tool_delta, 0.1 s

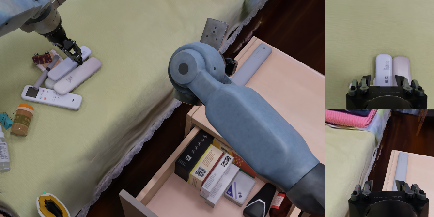R 137 799 596, 26 74 61, 92 0 -39, 51. L -253 940 711, 16 97 16, 74 -1 -67, 56. Camera 958, 0 87 50, 100 0 0

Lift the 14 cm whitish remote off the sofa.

R500500500500500500502 L500500500500500500495
